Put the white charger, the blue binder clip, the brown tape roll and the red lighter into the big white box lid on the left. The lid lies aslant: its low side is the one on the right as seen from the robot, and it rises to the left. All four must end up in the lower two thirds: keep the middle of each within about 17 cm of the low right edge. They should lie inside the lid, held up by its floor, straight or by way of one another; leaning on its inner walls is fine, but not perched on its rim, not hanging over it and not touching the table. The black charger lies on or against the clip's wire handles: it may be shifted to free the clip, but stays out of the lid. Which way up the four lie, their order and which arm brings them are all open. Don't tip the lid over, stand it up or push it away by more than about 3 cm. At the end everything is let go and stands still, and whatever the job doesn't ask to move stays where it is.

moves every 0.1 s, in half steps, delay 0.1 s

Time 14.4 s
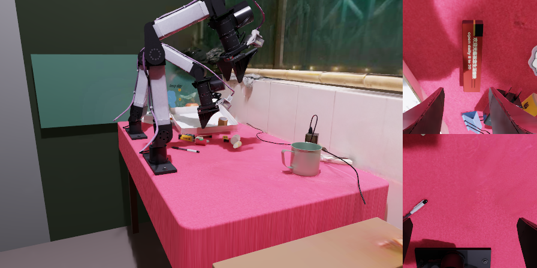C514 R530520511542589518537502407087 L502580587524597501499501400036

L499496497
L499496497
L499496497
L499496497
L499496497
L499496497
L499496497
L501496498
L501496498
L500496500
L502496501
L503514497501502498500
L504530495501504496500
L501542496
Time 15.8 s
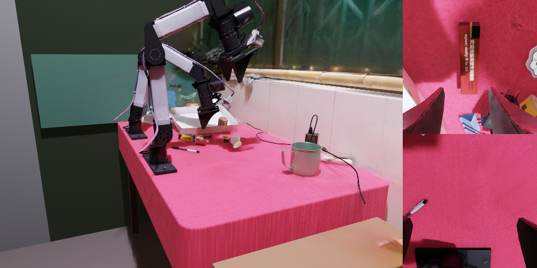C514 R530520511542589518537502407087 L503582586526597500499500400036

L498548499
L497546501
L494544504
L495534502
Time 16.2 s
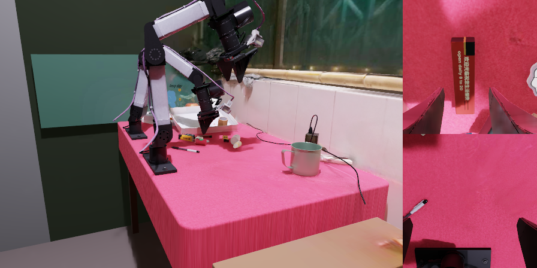C514 R530520511542589518537502407087 L503588585527596499498500400036

L497530503
L499526502
L497524503
L497520503
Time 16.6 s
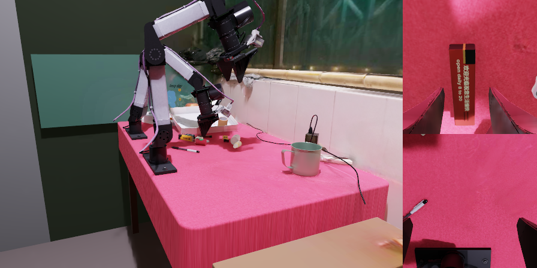C514 R530520511542589518537502407087 L503591585527596499498500400036

L499518504
L499516502501502503464
L499514504501502503464
L496514505503502503483
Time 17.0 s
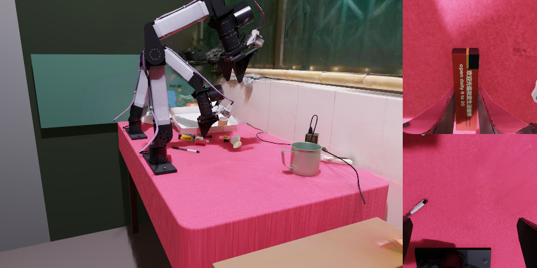C514 R530520511542589518537502407087 L503592585527596499498499400017

L496512505503500503483
L496512505503500503483
L506484502501500498490
L516454502500502494490
L516444502501502492490
L523438500500502489490
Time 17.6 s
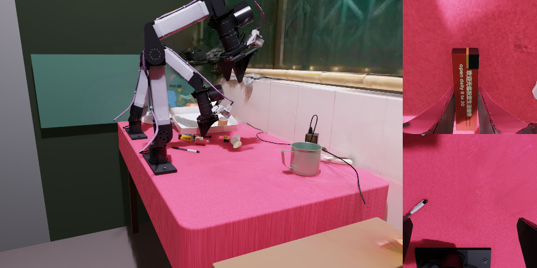C514 R530520511542589518537502407087 L502591585524597499498500400017

L523414500499500487490
L519394501500500489490
L522382500499500487490
L526382499498502482490
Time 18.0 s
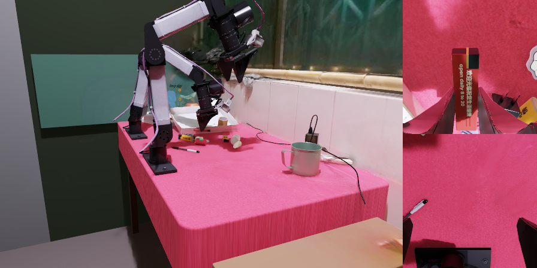C514 R530520511542589518537502407087 L502580585524597500498500400018

L522414500499502485490
L517446500501502487490
L507490503501500498490
L498520506502500507490
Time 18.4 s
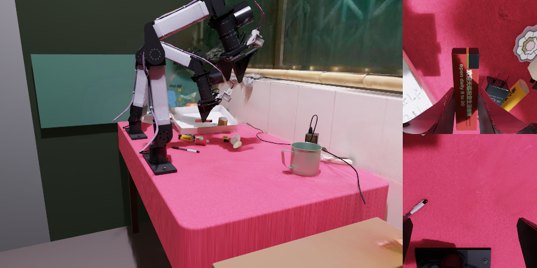C514 R530520511542589518537502407087 L503573585527596499498499400018

L498518506502500507490
L497518507502500507490
L497514507
L499510508
